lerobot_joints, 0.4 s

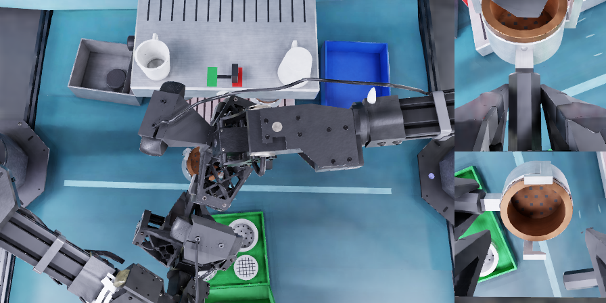R joints 5 16 -10 -6 67 22, -18 31 197, 10 30 -95, 96 -27 1, 67. L joints -32 29 -3 49 99 -105, -72 67 138, 86 -3 -52, -24 -91 -34, 20. Camera -173 -2 801, 27 1 -96, 2 -100 -1
{"right_j1.pos": 4.7, "right_j2.pos": 15.9, "right_j3.pos": -9.7, "right_j4.pos": -6.4, "right_j5.pos": 66.8, "right_j6.pos": 22.0, "right_grip.pos": 99, "left_j1.pos": -32.4, "left_j2.pos": 29.5, "left_j3.pos": -2.8, "left_j4.pos": 48.7, "left_j5.pos": 99.3, "left_j6.pos": -105.5, "left_grip.pos": 29}

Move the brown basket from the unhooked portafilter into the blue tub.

{"right_j1.pos": 4.7, "right_j2.pos": 17.8, "right_j3.pos": -9.8, "right_j4.pos": -6.9, "right_j5.pos": 65.5, "right_j6.pos": 22.2, "right_grip.pos": 100, "left_j1.pos": -32.4, "left_j2.pos": 29.5, "left_j3.pos": -2.8, "left_j4.pos": 48.7, "left_j5.pos": 99.3, "left_j6.pos": -105.5, "left_grip.pos": 0}
